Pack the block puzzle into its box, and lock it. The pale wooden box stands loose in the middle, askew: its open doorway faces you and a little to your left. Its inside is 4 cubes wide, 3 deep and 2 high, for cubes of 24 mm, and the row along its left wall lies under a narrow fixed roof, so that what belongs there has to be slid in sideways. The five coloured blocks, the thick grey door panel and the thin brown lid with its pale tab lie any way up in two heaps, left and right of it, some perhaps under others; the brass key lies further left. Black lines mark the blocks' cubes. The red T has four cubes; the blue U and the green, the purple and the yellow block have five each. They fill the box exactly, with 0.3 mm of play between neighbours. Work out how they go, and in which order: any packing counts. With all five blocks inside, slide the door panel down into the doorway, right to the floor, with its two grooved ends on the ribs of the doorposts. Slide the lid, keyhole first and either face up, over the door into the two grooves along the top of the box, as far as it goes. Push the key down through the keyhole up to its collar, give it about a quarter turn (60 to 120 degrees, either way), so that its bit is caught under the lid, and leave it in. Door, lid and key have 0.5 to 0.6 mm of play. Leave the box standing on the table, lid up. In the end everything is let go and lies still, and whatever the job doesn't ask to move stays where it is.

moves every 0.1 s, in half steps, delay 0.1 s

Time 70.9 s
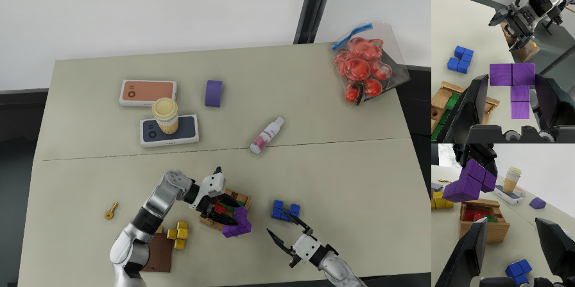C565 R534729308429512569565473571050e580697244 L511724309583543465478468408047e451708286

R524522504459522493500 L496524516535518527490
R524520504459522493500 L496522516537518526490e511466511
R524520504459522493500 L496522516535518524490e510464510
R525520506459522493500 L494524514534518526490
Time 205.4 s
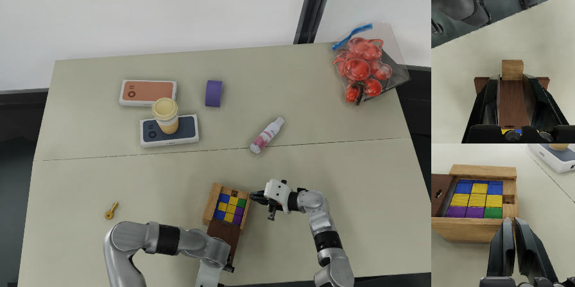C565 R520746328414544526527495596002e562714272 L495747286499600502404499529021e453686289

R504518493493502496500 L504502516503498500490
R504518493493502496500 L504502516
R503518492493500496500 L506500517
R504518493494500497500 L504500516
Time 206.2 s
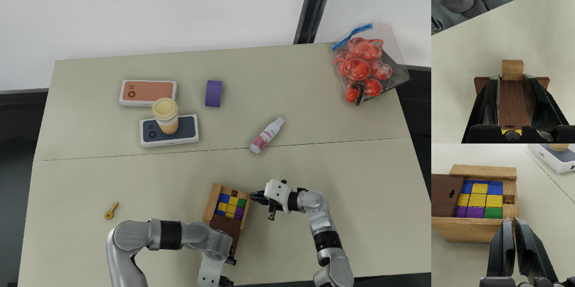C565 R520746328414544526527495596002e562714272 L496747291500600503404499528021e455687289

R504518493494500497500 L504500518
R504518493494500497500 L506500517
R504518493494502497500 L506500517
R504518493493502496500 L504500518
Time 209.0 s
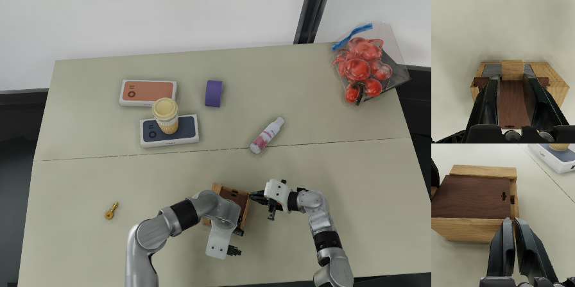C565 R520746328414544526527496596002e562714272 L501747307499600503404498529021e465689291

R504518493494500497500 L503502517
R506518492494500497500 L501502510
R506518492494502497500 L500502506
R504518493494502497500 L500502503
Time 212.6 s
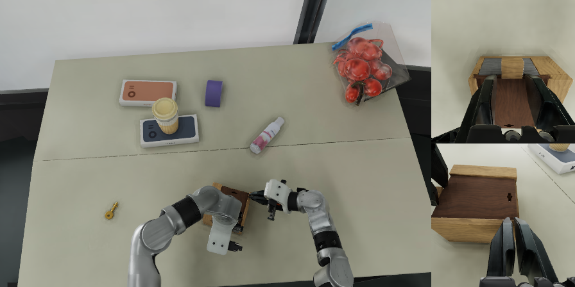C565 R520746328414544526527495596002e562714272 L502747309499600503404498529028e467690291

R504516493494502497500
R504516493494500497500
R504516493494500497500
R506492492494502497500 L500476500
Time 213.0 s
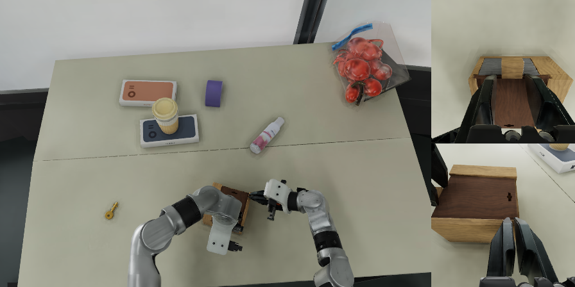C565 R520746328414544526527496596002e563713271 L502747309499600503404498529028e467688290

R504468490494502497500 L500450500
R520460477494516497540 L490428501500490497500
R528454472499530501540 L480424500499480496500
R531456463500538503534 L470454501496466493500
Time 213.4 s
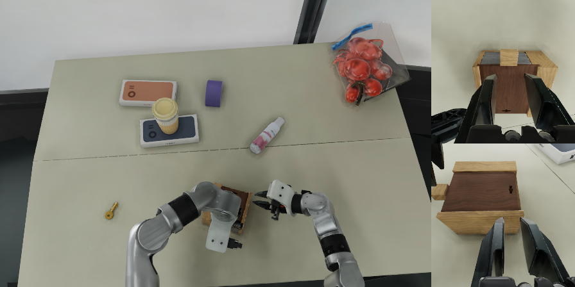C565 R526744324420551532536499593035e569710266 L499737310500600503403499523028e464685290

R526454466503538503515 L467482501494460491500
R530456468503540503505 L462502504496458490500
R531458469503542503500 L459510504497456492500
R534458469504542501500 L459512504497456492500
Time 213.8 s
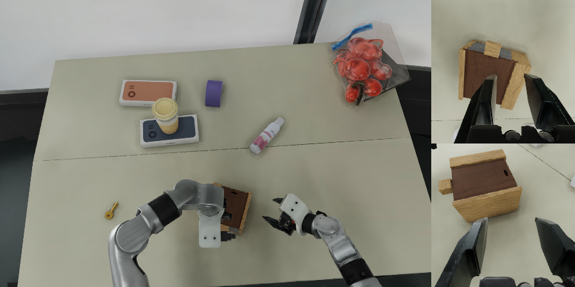C565 R534741317432554550559500581049e577702252 L492735311505600501400505498028e455682288

R536458470506542503500 L462512504497456492500
R534456472507542501500 L460512505496456490500
R534454475508542503500 L460512505496456490500
R514458492510526504500 L460510505496456490500
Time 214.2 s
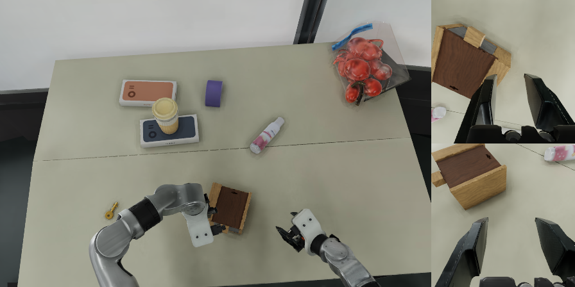C565 R543739308452559565580499560049e579688243 L483738312510599501406510467028e445682285

R496462510511512509500 L462510507497458492500
R490474516510504507500 L462510507497456492500
R499488507 L460510508497456492500
R499490507 L459510507496456490500
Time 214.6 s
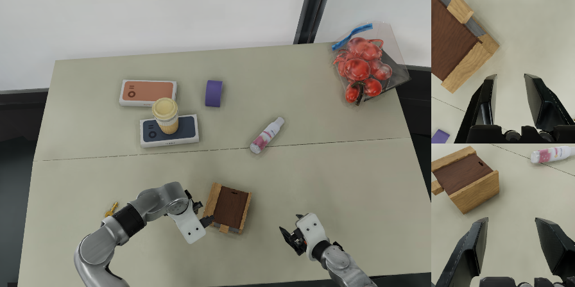C565 R543736309452555568582499558049e578682242 L477739312514599503417514445028e439683282

R500490506 L459512507496456490500
R501494504 L459512507496456490500
L460510508497456492500
L460510508497456492500
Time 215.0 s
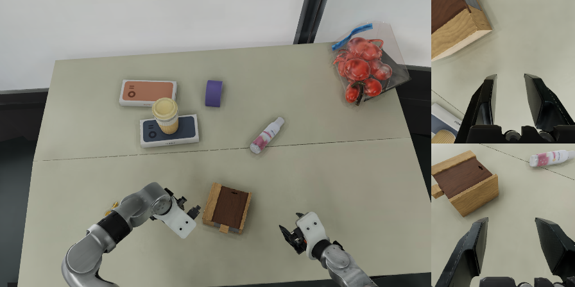C565 R543735310452554569582498558049e578682242 L469741313519598505436516425028e434684277

L460510508497456492500
L458510508496456490500
L458510508496456490500
L456510510497456492500
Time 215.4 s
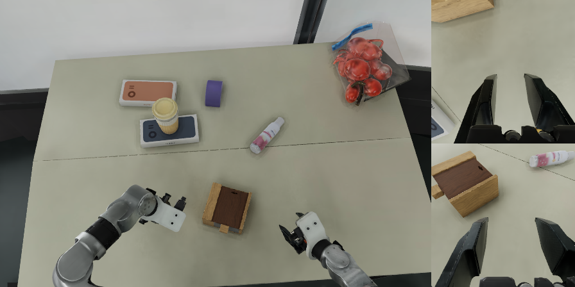C565 R543735310452554569582499558049e578682242 L462743314523597508460517410028e430684274

L455510511497454492500
L455510511497454492500
L456510510497454492500
L455510511497454492500
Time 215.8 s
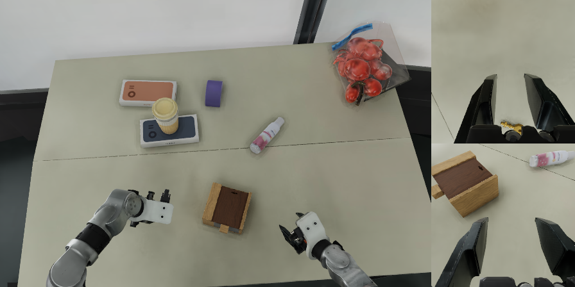C565 R543735310452554569582499558049e578682242 L454745316526596513490516402028e427685270

L453510510497454492500
L452510511497454492500
L453508510497454492500
L453508512497454492500
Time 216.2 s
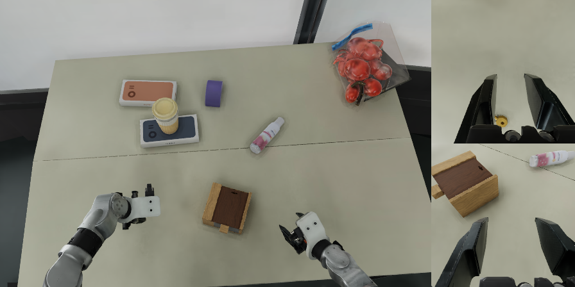C565 R543735310452554569582499558049e578682242 L448747317526595517515514402028e426686268

L453508512497454492500
L452508511497454492500
L450506510497454492500e492514489
L449506511497452492500e493516490
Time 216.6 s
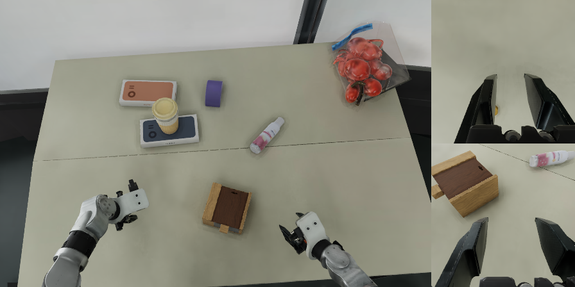C565 R543735310452554569582499558049e578682242 L441749318526594521541509409028e425687267

L450504515499452493500
L450500518501454493500
L452506511499454493500
L467504507500470494500
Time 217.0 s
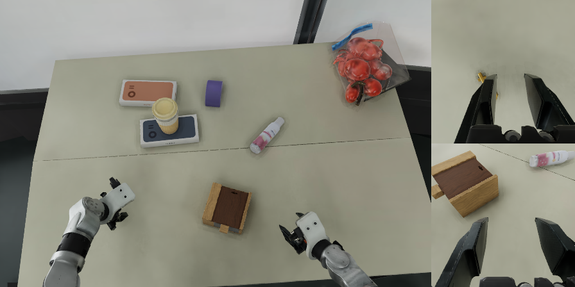C565 R543735310452554569582499558049e578682242 L433751320524593527567505426028e424690267

L470504507499472496500
L469504505499474496500
L466506505499470496500
L476504501499480499500
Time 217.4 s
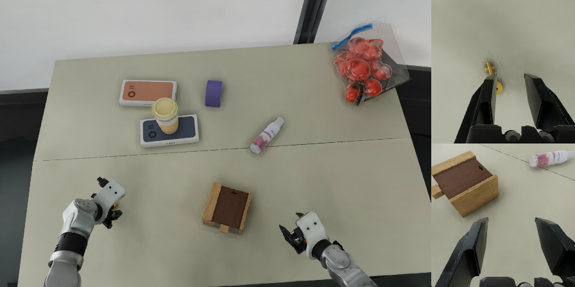C565 R543735310452554569582499558049e578682242 L429751321523593530576502436028e424690267

L482504501499484499500
L479504501499484499500
L477504503499482499500
L476504501499482499500
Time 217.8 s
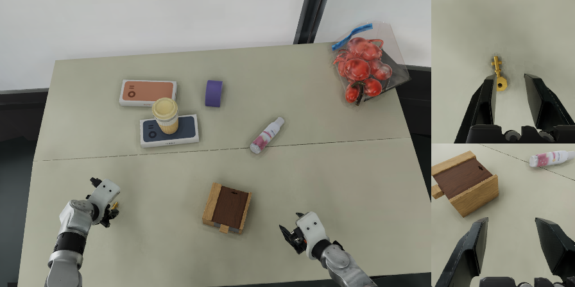C565 R543735310452554569582499558049e578682242 L427752322521593531582500443028e424691268

L476504501499482499500
L480504500499486499500
L486502500499492499500
L490500499
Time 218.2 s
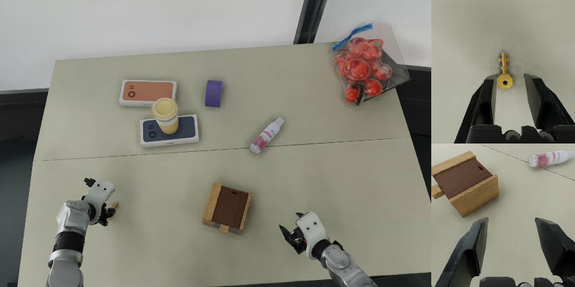C565 R543735310452554569582499558049e578682242 L424752323521592532586498450028e425692268

L492500497
L493502496
L493502496
L494500497
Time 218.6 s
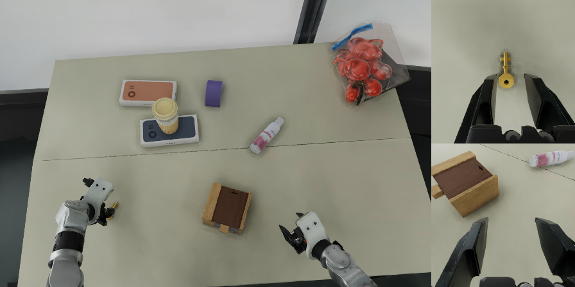C565 R543735310452554569582499558049e578682242 L424753323521592532587498450028e425692268

L496498499
hold
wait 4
L500514508500500503500
L500526514
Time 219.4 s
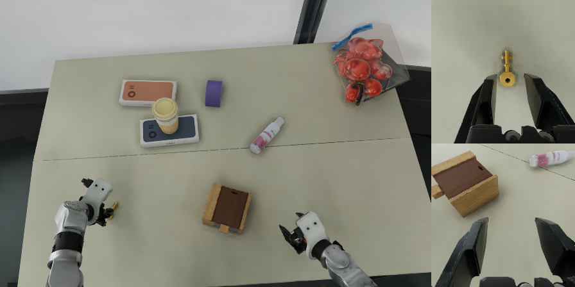C565 R543735310452554569582499558049e578682242 L424753323520593532587498450028e425693269

L496524513
L496520510
L500520508
L503522508
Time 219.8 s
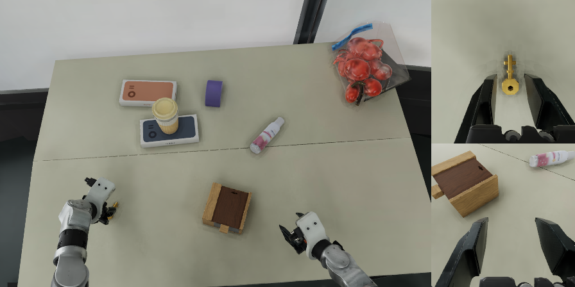C565 R543735310452554569582499558049e578682242 L424757325520593532587499450028e426695271

L499518507
L499516507
L499516507
L500516506
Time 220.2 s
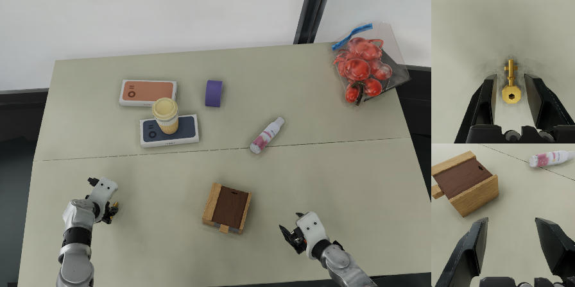C565 R543735310452554569582499558049e578682242 L425760326520593532587499450028e428698273

L499512504
L499506501500498503477
L499502501500500503477
L500502500499500501489
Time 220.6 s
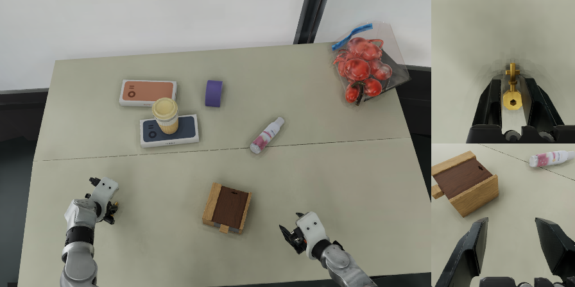C565 R543735310452554569582499558049e578682242 L425762327519593533587500450014e429699273

L499502499500500500491
L499502499500500500491
L501502499500500500491
hold
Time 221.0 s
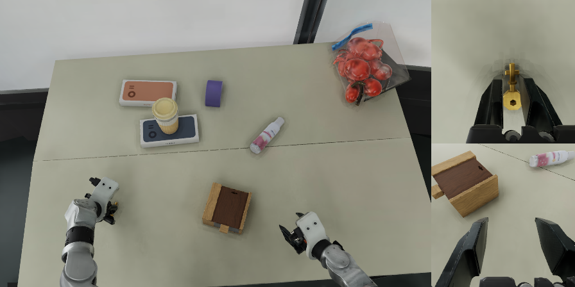C565 R543735310452554569582499558049e578682242 L425762327519593533587500450014e429699273

hold
hold
hold
R477494506500496514470 L500476497
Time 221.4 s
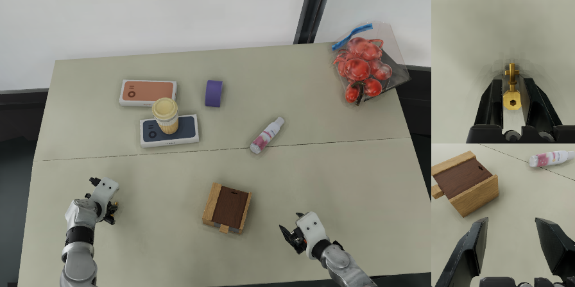C565 R542734310451553569582499558043e579685242 L425761326518593533587500451014e428697273

R455490508500490528470 L500450497
R439486512500488537482 L516438501506514506490
R438488514500486537500 L530444502511528511490
R435490511500486537500 L537466500515538516490
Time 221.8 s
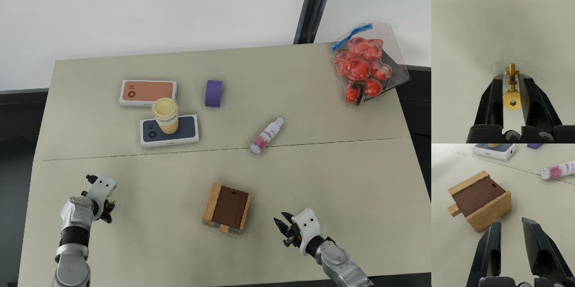C565 R531731313436538567576517563020e580696243 L426753326517592534583506444014e426693270

R436494510497486537500 L541478502517542517490
R435494508498486538500 L544484504520544517490
R433492510498486541500 L542482506523544517490
R432490508498484541500 L544482507523542517490
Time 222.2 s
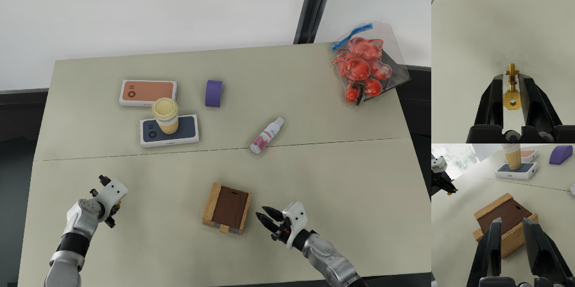C565 R520728315424519562564536568020e577708247 L431751324516591539566520427014e424690266

R432488511500484540500 L544482507523542517490
R432488511500484540500 L542482506523544517490
R432486511501486538500 L541478507523544517490
R455490505501490524500 L544478507521544518490
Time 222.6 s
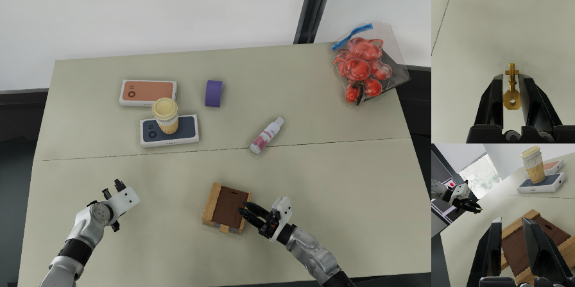C565 R510726318417501556549550572020e573717251 L436750324516588544547533418014e423689264

R477494500501494510500 L544480507520544517490
R490496496 L541480507520544517490
R489494494 L540480506521544518490
R489492494 L540480506521544518490
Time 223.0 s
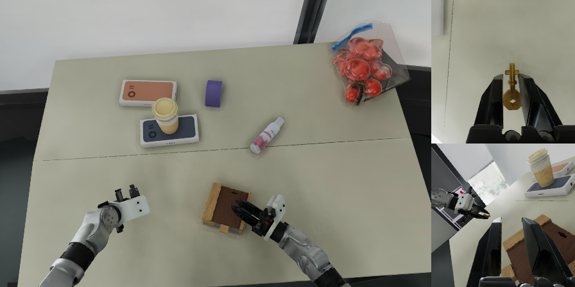C565 R508726318417499555547552572020e570720253 L441749324518586548521544413014e422688263

R489492494 L541480504520544517490
R490494496 L541480504520544517490
R494496497 L541478504521544518490
R497498497 L541480504521544518490
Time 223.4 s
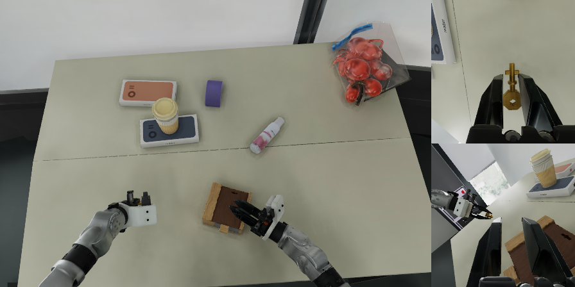C565 R507726318416497554545551573020e570720253 L447747323522583552491555417014e422687262

L541480504520544520490
L542480503518542518490
L544480502518544518490e500508503
L544482502517544520490e500510503
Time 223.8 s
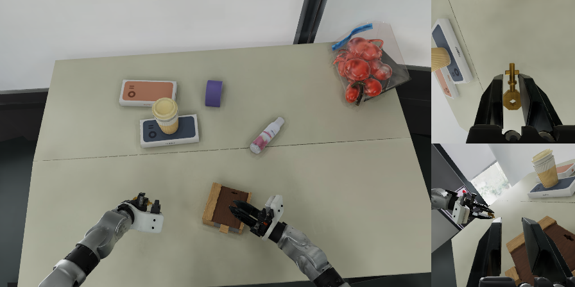C565 R507725318416497554545551573020e570720254 L452746323524581553469559425014e422687262

L544478504518544521490
L545472509521544521490
L542478503518542521490
L544480502518544521490
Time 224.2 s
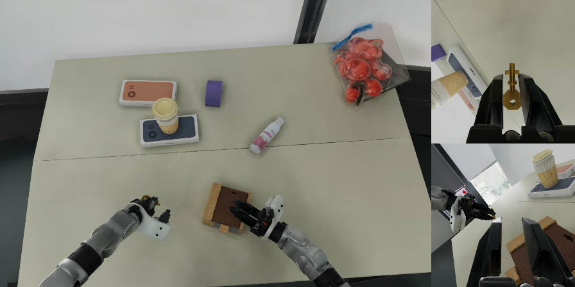C565 R507725318416497554545551573020e570720254 L458744323528580554442558444014e423688264

L542480500518544521490
L541480502518542521490
L540482500517542523490
L541484499517542523490
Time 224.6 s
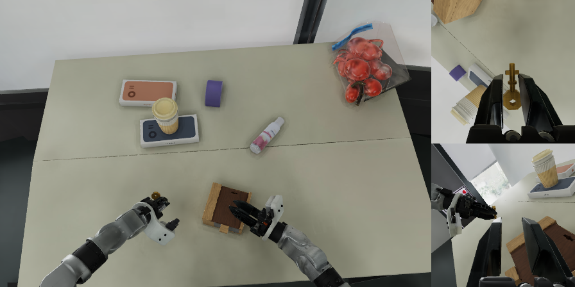C565 R507725318416497554545551573020e570720254 L463742323530579554425554462014e424688265

L541484499517540526490
L540484497517540526490
L538482499517540526490
L537484500517540526490
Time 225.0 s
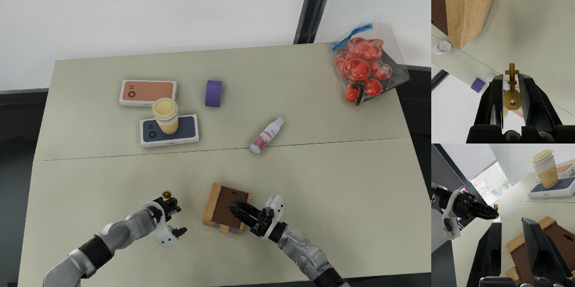C565 R507725318416497554545551573020e570720254 L469740323531579553411544486014e425687268

L538484499517538526490
L538484499518538527490
L538482499518538527490
L537482500518538527490
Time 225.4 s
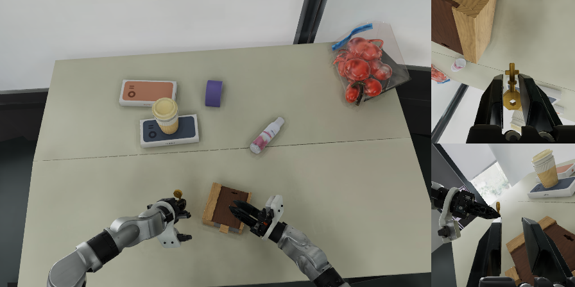C565 R507725318416497554545551573020e570720253 L475738323530579553405528513014e429687273

L537484500517536528490
L537484500518536530490
L537484500518536530490e522502526
L534482500521534530490e524502524
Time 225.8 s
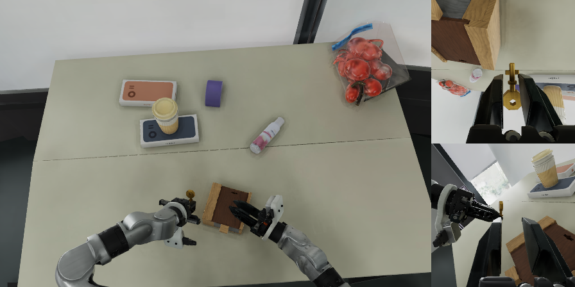C565 R507725318416497554545551573020e570720253 L482737322528580553407509535014e433686277

L535480502522534528490
L535476504522532528490
L538478502521532530490
L533482502520530528490
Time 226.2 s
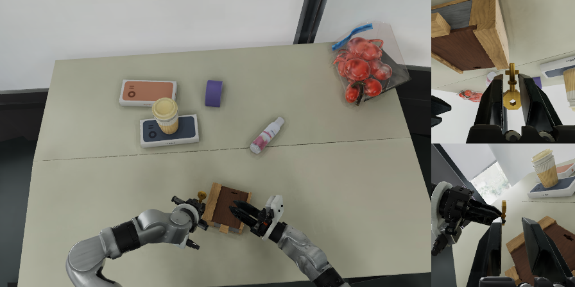C565 R507725318416497554545551573020e570720253 L488735321525579557416489553014e438685281

L525484503518526524490
L521486504517520520490
L516486504511512511490
L516486504510512510490
